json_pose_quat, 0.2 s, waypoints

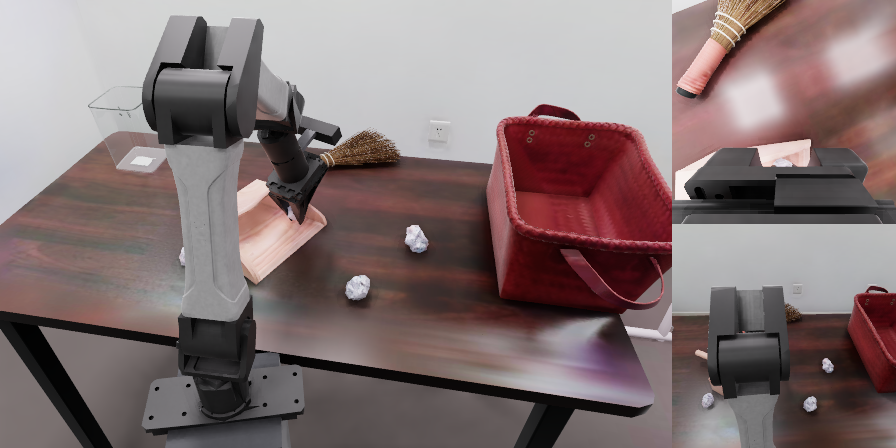R 354 -109 25, 29 -27 -92, -67 -74 1, 17. Camera -345 -101 550, 78 -10 -62, -12 -99 0
{"arm": {"position": [0.354, -0.109, 0.025], "rotation": [0.075, 0.914, -0.353, 0.185], "gripper": 0.017}}

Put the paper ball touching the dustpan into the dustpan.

{"arm": {"position": [0.354, -0.109, 0.024], "rotation": [0.076, 0.914, -0.354, 0.184], "gripper": 0.051}}
